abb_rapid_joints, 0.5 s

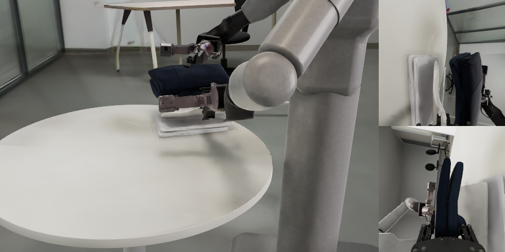R joints 37 58 -70 -59 90 47 74, 385 -228 161, 13 98 -15, 8 -16 -98, 41. L joints -38 42 94 -105 -134 -9 -1, 314 -79 108, 39 -83 -39, 17 -35 92, 9. Camera 136 1137 545, 16 -91 -38, -98 -18 0
T_ROB_R: MoveAbsJ [36.8,58.5,-70.2,-58.5,90.1,47.3,74.1], vmax, fine, tool0;
T_ROB_R: g_MoveTo 41.2;
T_ROB_L: MoveAbsJ [-37.8,42.2,93.5,-105.4,-133.8,-9.3,-0.5], vmax, fine, tool0;
T_ROB_L: g_MoveTo 9.3;

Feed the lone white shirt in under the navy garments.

T_ROB_R: g_MoveTo 0.0;
T_ROB_L: MoveAbsJ [-36.4,33.3,89.0,-99.1,-132.7,-9.0,15.2], vmax, fine, tool0;
T_ROB_L: g_MoveTo 0.0;
